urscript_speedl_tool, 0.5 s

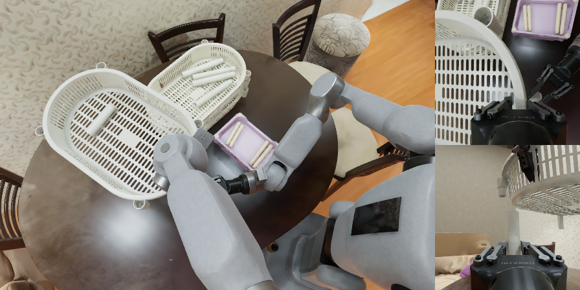R -86 844 221, -96 -15 -24, -24 -4 97, 26. L -92 726 257, -10 95 28, 83 24 -51, 12. Camera 1107, 0 90 43, 100 0 0

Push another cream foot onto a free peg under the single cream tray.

speedl(in_tool([0.064, -0.056, 0.154, -0.45, -0.17, -0.13]), a=5) # right
rq_move(255) # right
speedl(in_tool([0.001, 0.000, -0.001, 0.00, 0.00, 0.00]), a=5) # left
rq_move(255) # left
